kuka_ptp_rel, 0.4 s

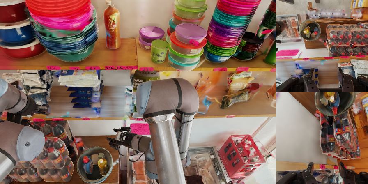R joints 100 -32 136 -250 -50 -23, 426 84 -7, 51 75 -42, -83 56 0, 60. L joints 71 -127 135 -123 -81 -14, 372 364 263, 45 1 -89, 2 100 2, 54. Camera -112 2 863, 71 -7 -70, -5 -100 5

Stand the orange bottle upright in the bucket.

R: PTP_REL {A1 2.30, A2 -22.49, A3 2.12, A4 16.13, A5 -6.96, A6 5.13}
R: GRIP(60.2)
L: GRIP(55.0)
